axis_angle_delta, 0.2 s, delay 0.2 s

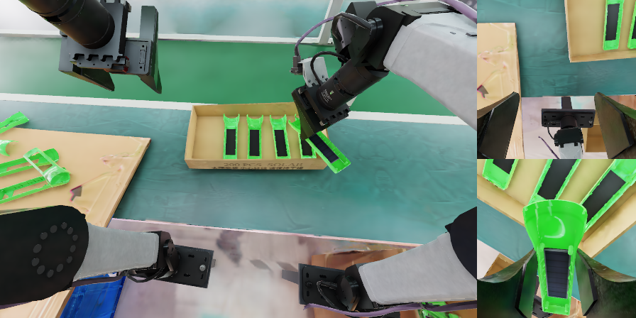R 327 -98 159, 17 31 -93, 63 -76 -14, 41. L 277 258 312, 44 1 -90, 3 -100 0, 87. Camera 23 28 549, 46 8 -88, 13 -99 -2

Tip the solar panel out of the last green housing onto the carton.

right position: -2.6 -6.0 1.2; rotation: 0.08 -0.16 0.98 9.8; gripper: 0.0
left position: 0.0 0.0 0.0
